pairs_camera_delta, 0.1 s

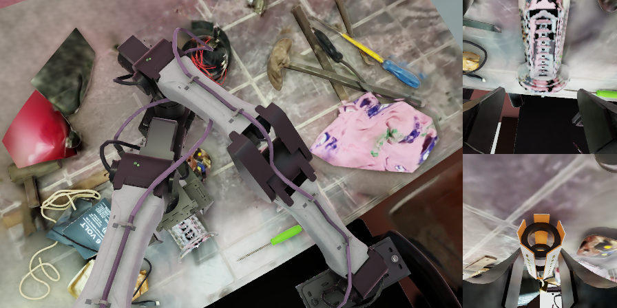R -135 -20 996, -6 41 91, 94 32 -8, 40. L -96 124 888, -1 26 96, 83 -54 15, 86. Camera 985, 0 -25 -97

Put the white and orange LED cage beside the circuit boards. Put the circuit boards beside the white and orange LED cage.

R: position x=+2 y=+3 z=+5 rotation rx=+0.0 ry=+0.5 rz=-0.5 grip=-10 | L: position x=+0 y=+0 z=+0 rotation rx=+0.1 ry=+0.0 rz=+0.0 grip=+1
